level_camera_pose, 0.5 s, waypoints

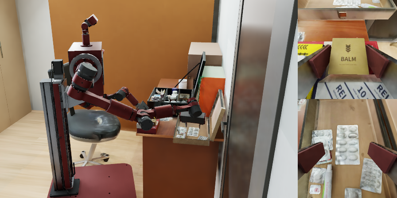R 294 823 1739, 14 81 57, 97 1 -26, 82. L 25 830 1821, 67 74 -11, -18 1 -98, 59. Camera 887, 0 34 94, 100 0 0
R573706685514581557597501474082 L506707705567574489482501402059

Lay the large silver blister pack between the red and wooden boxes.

R575713686514581557597501474081 L506698706567574489482501402058
